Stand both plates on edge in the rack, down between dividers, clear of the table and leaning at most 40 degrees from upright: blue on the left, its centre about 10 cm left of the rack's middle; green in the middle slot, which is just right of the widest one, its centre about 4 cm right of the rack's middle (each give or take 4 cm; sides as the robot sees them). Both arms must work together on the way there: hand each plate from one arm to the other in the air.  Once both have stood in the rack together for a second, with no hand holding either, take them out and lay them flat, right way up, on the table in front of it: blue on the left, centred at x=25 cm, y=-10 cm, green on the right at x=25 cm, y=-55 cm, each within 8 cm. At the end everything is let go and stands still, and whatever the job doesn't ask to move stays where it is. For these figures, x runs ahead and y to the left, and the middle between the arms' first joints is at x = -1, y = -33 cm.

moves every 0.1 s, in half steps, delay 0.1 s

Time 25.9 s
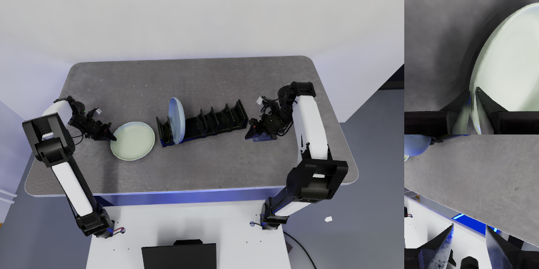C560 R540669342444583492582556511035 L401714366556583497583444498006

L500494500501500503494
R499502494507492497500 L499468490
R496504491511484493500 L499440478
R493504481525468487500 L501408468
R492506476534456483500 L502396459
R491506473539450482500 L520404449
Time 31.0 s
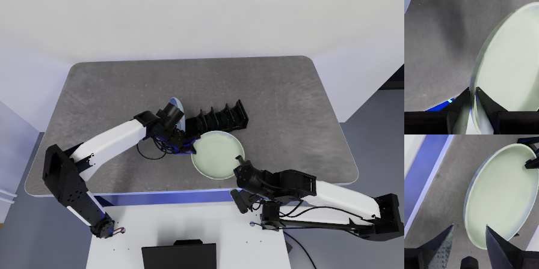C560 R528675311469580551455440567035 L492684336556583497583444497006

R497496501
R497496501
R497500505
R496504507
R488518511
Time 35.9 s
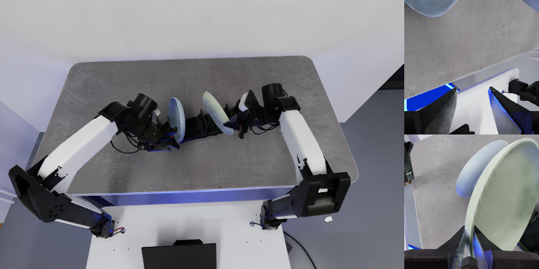C560 R517661358418554517538531587006 L475669332557582498582443497035

R489460578460524546495 L495502497
R492460577461524544495 L495502497
R494468558472516534495 L495502497
R496472540481510526495 L497502498
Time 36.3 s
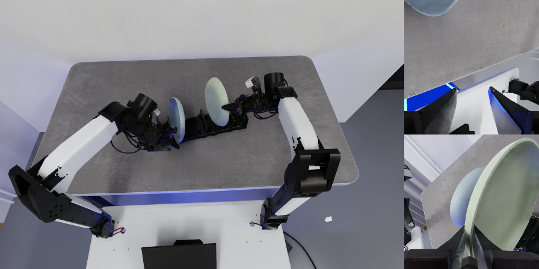C560 R517656372410539520541560569006 L475669332557582497582443497035

R497480520492504516495
R497486508499500509495
R497488501501498506495
R498490499
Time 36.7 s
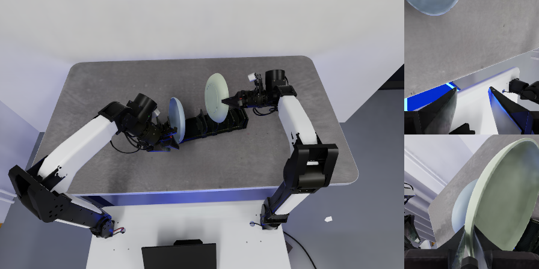C560 R517655374409535521540565565006 L475669332557582497582443497035

R498490499502498504495
R497490501502498504495
R497490501504496505495
R497492501504496505495
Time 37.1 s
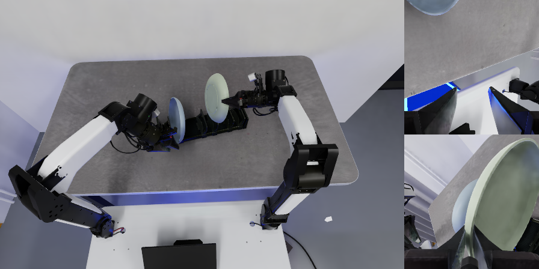C560 R517655374409535521540565565006 L474669332557582497582443497035

R497492501504496505495
R497492501504498505495
R498492499505498503495
R498490499
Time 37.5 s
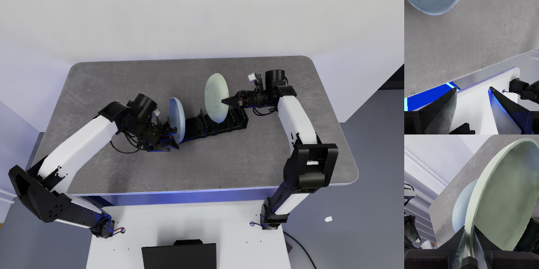C560 R517655374408534521539565565006 L474669332557582497582443497035

R498490499
R497492501
R497492501
R497492501
R497492501
R497492501
R497492501
R498494499
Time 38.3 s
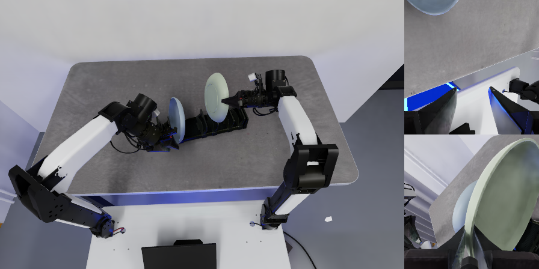C560 R516654374408534521539565566006 L474669332557582497582443497035

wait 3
R497500498501500498495
R494500499501502494495
R490504496502504485495
R489508498504508479495
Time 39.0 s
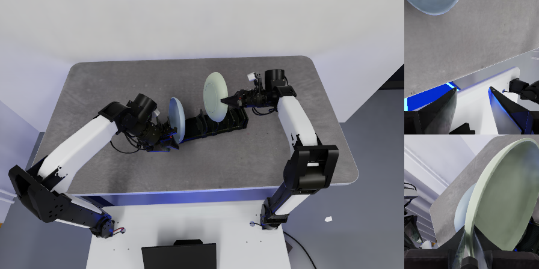C560 R515654374409536521540563567006 L474669332557582497582443497035

R494508499503508483495
R499506502502506489495
R502522504499504494495
R498534503
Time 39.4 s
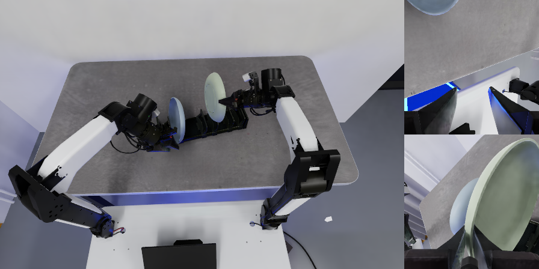C560 R514655373412541524546559567006 L474669332557582497582443497035

R496550502
R495558504
R495562504
R495558504
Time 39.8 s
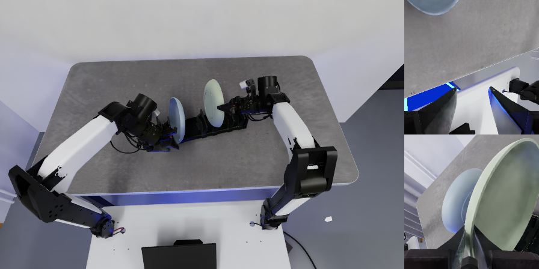C560 R513665372412542523546559566006 L474669332557582497582443497035

R492546505501504494495
R491536504503504492495
R487528501504502490495
R487526501504502490495
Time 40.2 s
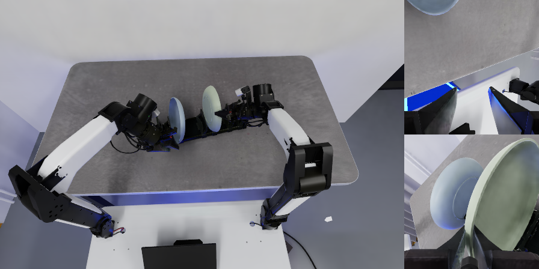C560 R510672372414545524548557567006 L474669332557582497582443497035

R492520502504502490495
R494516501503502492495
R499510502
R501506503
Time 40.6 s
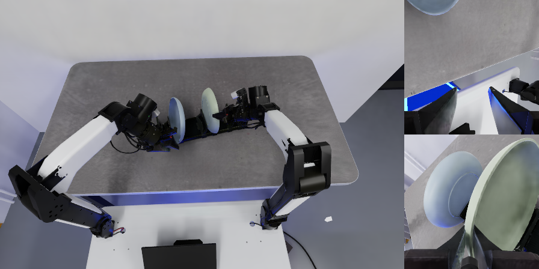C560 R509674372415547525550554567006 L474669332557582497582443497035

R501504503
R501504503
R501504503
R501504503
R501504503
R502504501
R502502501
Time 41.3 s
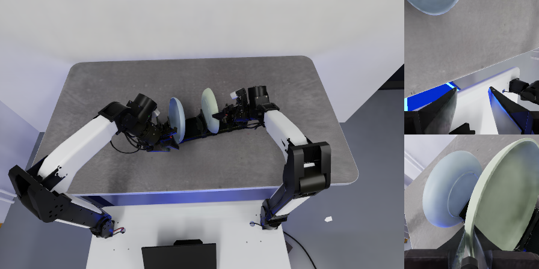C560 R509674372416547525550554568006 L474669332557582497582443497035

hold
hold
hold
R502502501500502500529 L500500504504500500500
R502502501500502500529 L499500509508500503500
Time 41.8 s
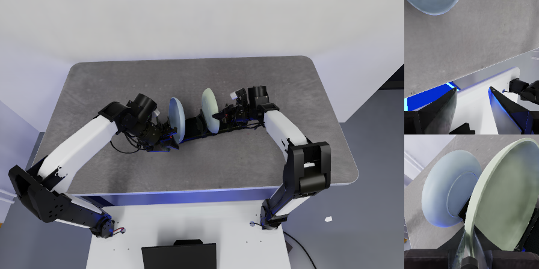C560 R509674372416547526551553568013 L474669332557582497582443497035

R502502501498502499521 L501502532527498503500
L501504550543496503500
R509500496 L504502569556494504500
R519494493 L504500576563494504500
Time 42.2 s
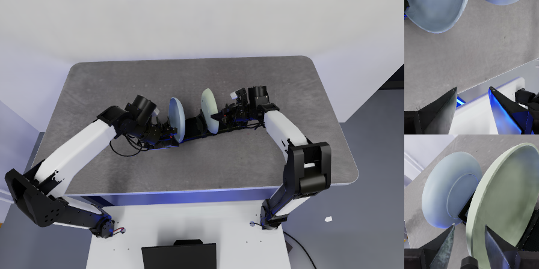C560 R509674372416547526551553568033 L474670338555582515583446487035

R538484488 L504500580565494505500
R551476482 L505496583566494504500
R542480482 L504494576560494502500
R528486485 L505490567554494501500
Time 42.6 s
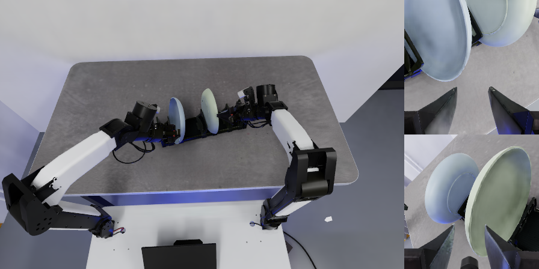C560 R517670371417548527552552567033 L475672351552572546585457471035

R512496489 L506488544537496502500
R505500492 L505488526522498499500
R500502496 L501490513510498499500
R500500496 L500494507
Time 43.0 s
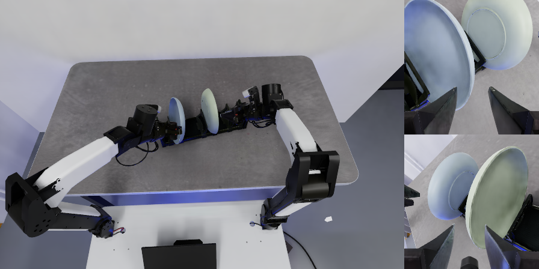C560 R519669370416548527552552568033 L475672357551564557586462466035

R500502496 L500494507
R502502497 L501496506
R502502497 L501496506
R500502496 L501496506
L500496504
L500496504
hold
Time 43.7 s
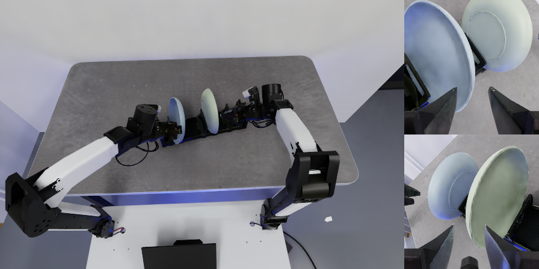C560 R519669369416548526551553568033 L475671357551564558586462466035

hold
hold
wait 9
R496502502500498504500 L502500504
R492504505499496506500 L505502508501498498500
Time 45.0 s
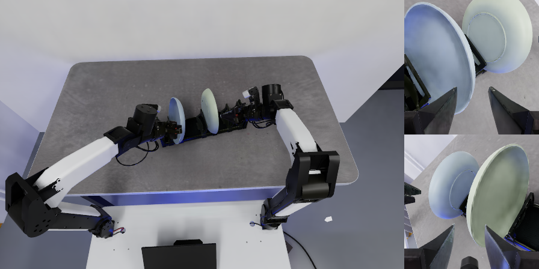C560 R518669369416547526551554567033 L475671357551563559586462466035

R479514511498492511500 L510506518502496497500
R469518516498490515500 L514510527503492492500
R457520516500492512500 L519522533501494494500
R453518515501496506500 L524526536
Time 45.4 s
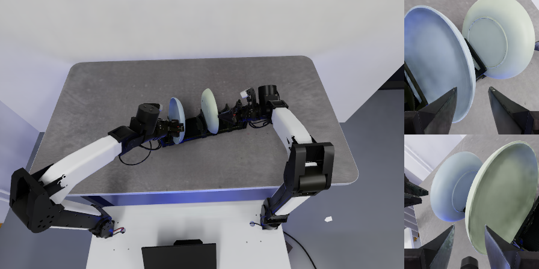C560 R514673371411542520543559568033 L478673362551561561586460468035

R461512513 L521522527
R475510513 L514510518
R490508508501502498467 L508502510501498498464
R496506507501502498467 L503502507500498500464
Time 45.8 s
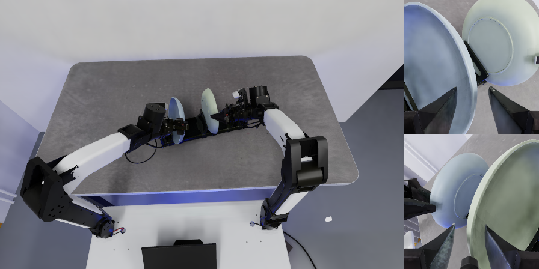C560 R508674372410540519541560569020 L480677365550561561586460469022

R499506506501502498481 L502500504500500500478
R498504503501500498494 L502500504
R498502503501500498494 L502498504
R498498503501500498494 L502494504
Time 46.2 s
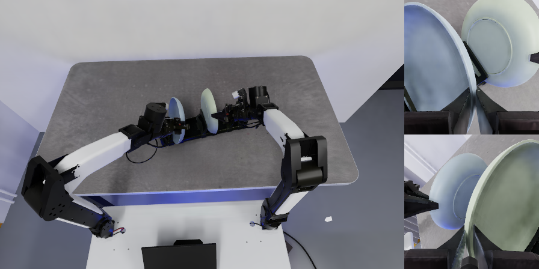C560 R508674372411540520542560568007 L480677365550561561586460469005

R501474503 L507470504
R502448504 L511444505
R503416502 L516414508
R503398499505496503495 L516406508
